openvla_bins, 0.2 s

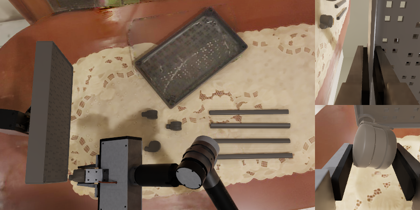R -170 162 722, -78 14 61, -1 -98 22, 28. L -229 58 761, 99 11 -2, 0 -21 -98, 3. Camera 872, 1 -21 -98

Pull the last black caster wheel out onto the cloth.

129 128 128 128 128 128 0 128 128 128 128 128 128 0
